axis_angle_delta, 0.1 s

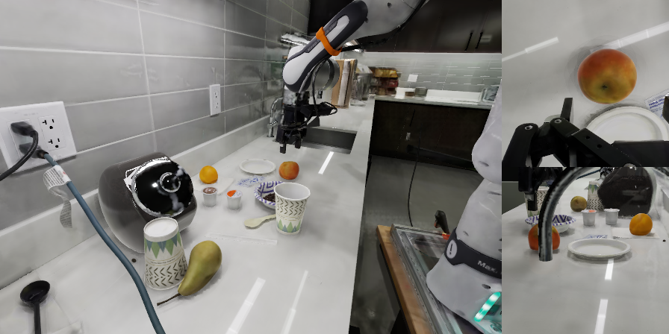R 436 -367 104, 1 2 -100, 49 87 2, 88. Camera 359 491 401, 23 -89 -40, -96 -27 3

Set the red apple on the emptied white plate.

position: -0.3 0.3 0.1; rotation: -0.84 0.47 -0.28 1.4; gripper: 8.8
